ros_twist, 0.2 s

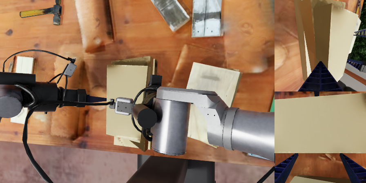R 290 -32 123, 5 47 -88, 100 -9 0, 103. L 299 115 123, 1 -70 -71, 0 -71 70, 0. Camera 322 -210 804, 0 30 -95, 1 -95 -30

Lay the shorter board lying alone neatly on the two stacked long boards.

right_twist: {linear: {x: 0.000, y: -0.019, z: -0.012}, angular: {x: -0.04, y: 0.00, z: -0.04}}
right_gripper: {position: 0.103}
left_twist: {linear: {x: 0.006, y: 0.020, z: -0.006}, angular: {x: 0.04, y: 0.00, z: 0.02}}
left_gripper: {position: 0.000}
